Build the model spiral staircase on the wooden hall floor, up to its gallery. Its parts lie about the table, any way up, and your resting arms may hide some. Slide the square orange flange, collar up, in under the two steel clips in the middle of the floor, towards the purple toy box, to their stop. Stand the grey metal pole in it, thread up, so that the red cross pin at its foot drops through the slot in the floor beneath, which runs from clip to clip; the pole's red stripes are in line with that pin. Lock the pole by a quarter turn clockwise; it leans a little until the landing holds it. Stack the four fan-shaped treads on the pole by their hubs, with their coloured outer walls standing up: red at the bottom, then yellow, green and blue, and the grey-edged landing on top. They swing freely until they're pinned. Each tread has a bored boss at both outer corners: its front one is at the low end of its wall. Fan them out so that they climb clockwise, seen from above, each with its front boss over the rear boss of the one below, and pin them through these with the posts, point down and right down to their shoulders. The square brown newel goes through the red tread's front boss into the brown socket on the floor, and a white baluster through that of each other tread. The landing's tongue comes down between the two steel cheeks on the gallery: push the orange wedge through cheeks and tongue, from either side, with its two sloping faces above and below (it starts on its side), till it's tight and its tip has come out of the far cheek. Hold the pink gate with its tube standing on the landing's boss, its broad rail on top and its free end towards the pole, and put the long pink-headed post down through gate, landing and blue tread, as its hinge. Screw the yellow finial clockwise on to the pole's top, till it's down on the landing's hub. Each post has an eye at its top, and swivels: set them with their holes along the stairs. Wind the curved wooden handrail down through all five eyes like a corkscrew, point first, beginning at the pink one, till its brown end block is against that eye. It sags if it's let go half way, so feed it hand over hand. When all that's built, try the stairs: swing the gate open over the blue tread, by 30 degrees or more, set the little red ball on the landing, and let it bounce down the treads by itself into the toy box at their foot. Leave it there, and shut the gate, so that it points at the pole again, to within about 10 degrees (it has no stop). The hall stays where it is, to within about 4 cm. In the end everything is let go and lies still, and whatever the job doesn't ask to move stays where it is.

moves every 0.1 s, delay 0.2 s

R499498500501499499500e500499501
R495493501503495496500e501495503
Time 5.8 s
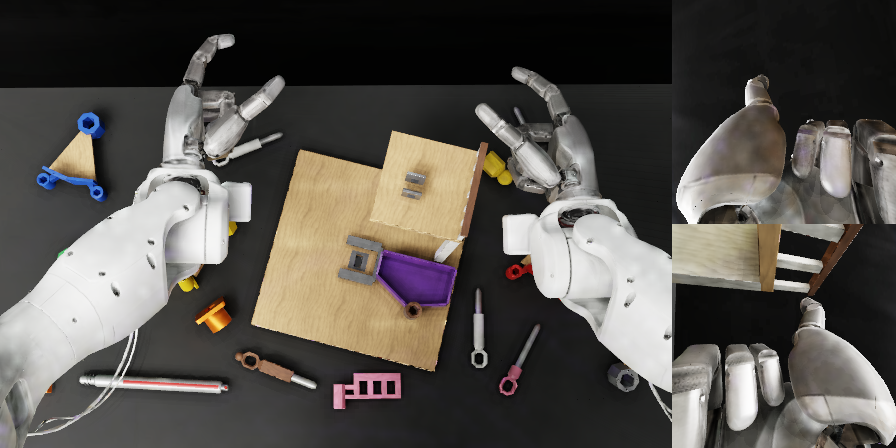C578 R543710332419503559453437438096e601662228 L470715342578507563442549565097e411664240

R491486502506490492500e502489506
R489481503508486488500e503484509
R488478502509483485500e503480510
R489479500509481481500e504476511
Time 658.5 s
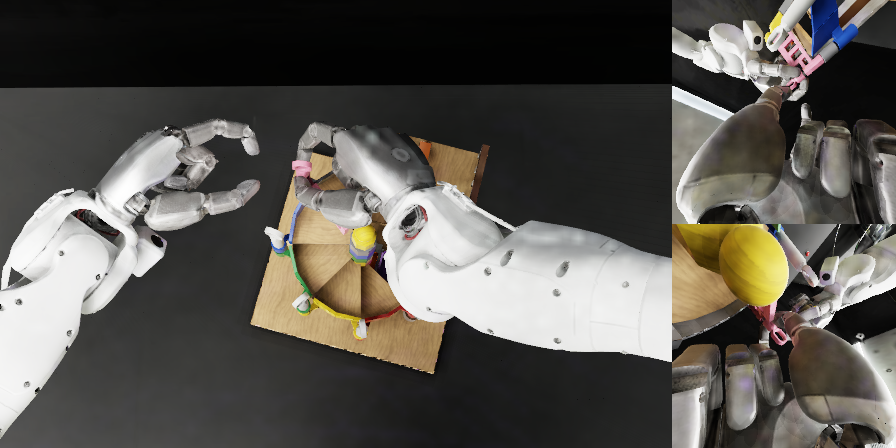C578 R484701309430571510480494402012e580630253 L470698308597525505495501600029e394673212

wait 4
R500501500
R500502500
R500503500
R500504500499500499491
R501505500498501498491
R501504499
R500504499
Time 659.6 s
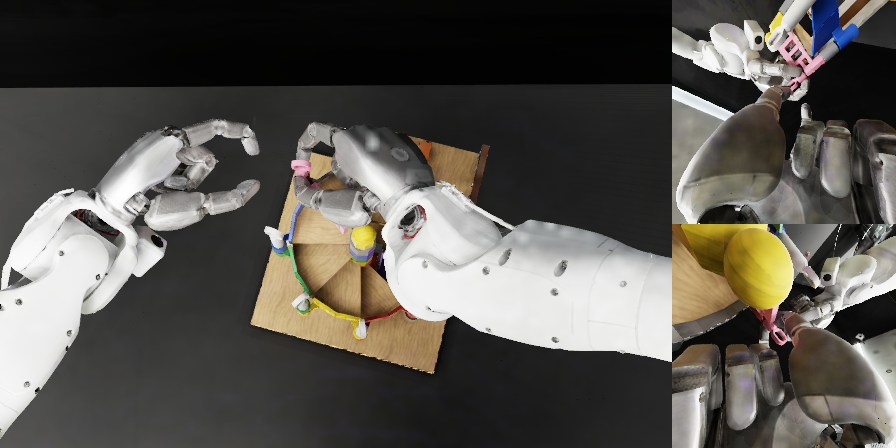C578 R484702309431571510480494402012e579630253 L470698308597525505495501600029e394673212

R500503500
R501502499
R501502499
R501502499
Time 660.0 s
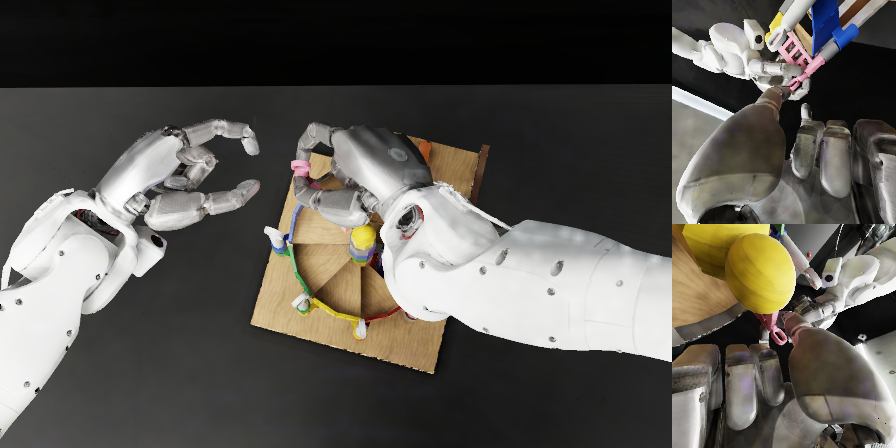C578 R484702309431572510479494402012e579630253 L470698308597525505495501600029e394673212

R501502499
R501502500
R501502500
R500502499
R500502499500502499491
R501502499500505499491
R501502499499509500491
R501502500499512500491
R501502500499509500491
R501502499499506500491
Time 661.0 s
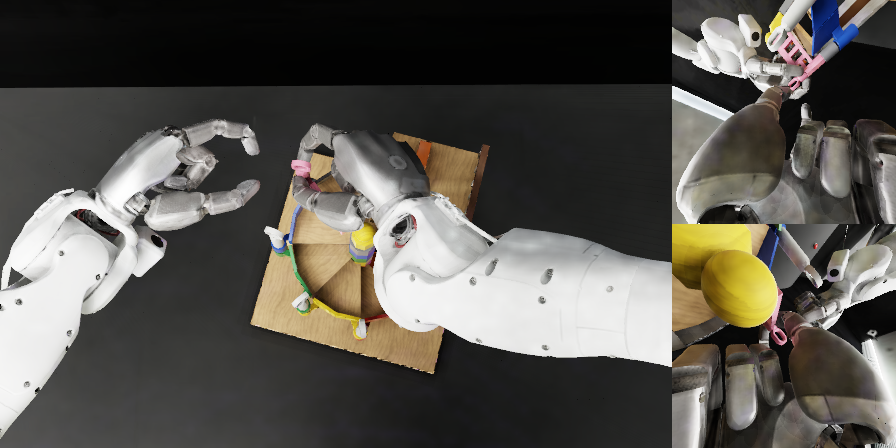C578 R484702309433571519467494406012e577630254 L470698308597525505495501600029e394673212

R501502499499503499491
R500502499
R501502499
R501502499
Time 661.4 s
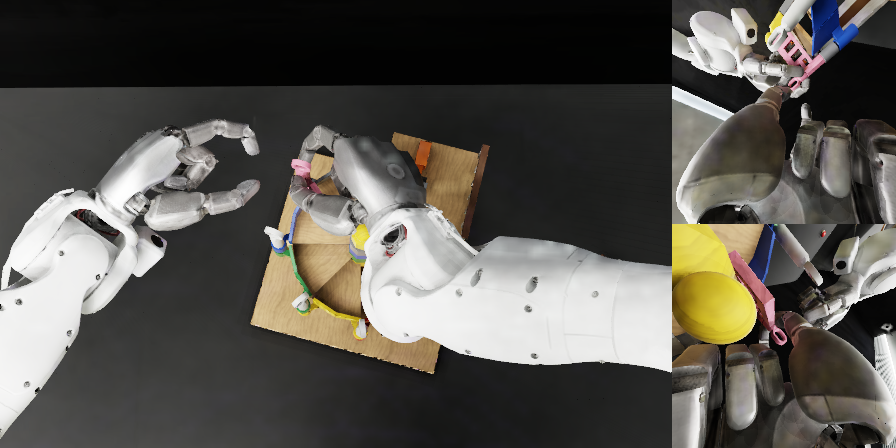C578 R484702309434572522463494407012e575630255 L470698308597525505495501600029e394673212

R501502499
R501502499
R501502499
R501502500
R501502500500501500514
R501502499
R501501499499500500512
R500498500
R501498500500500500508
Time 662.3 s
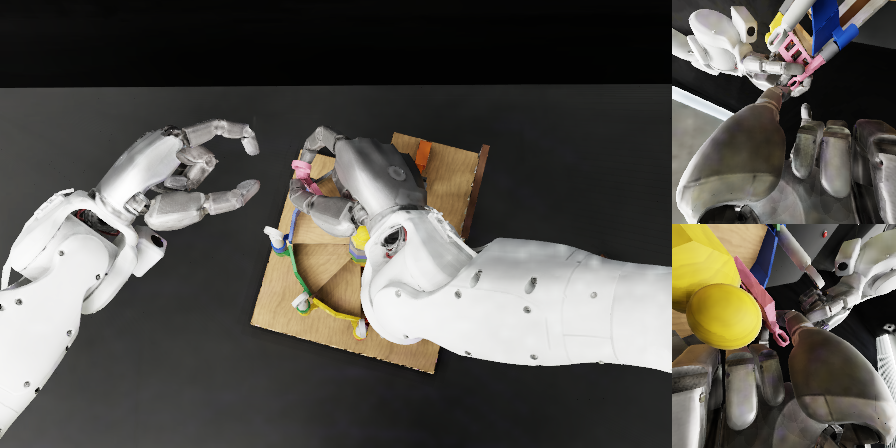C578 R485703309434572522462493408021e575630255 L470698308597525505495501600029e394673212

R501498500501500500508
R506493498
R511487496e508484497
R516476497e515475494
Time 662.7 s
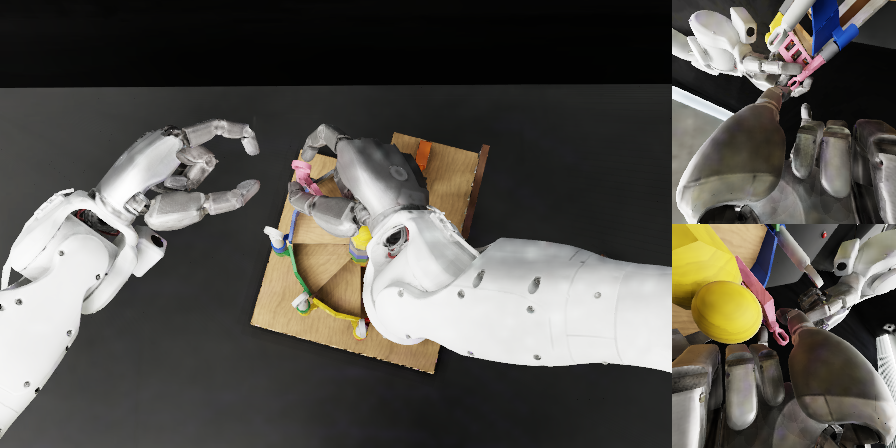C578 R486701308434572521462493408028e578627254 L470698308597525505495501600029e394673212

R519467496
R516469497
R511472498
R505484500
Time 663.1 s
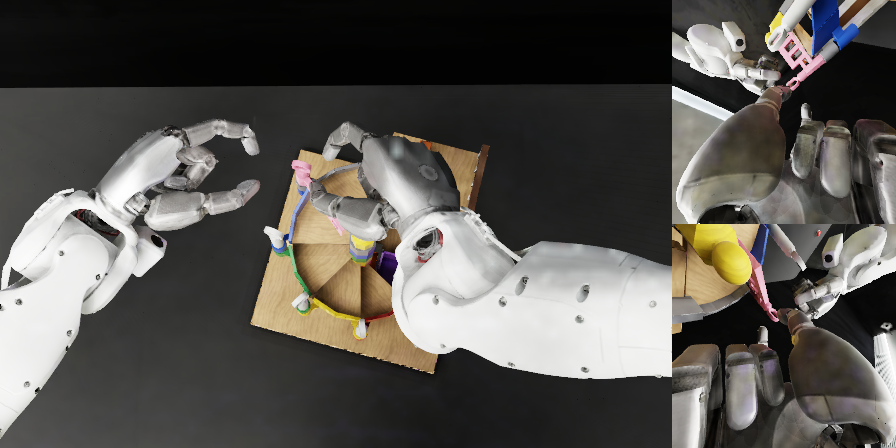C578 R493690306434572522462493408028e583619251 L470698308597525505495501600029e394673212

R502495501
R500500500
hold
hold
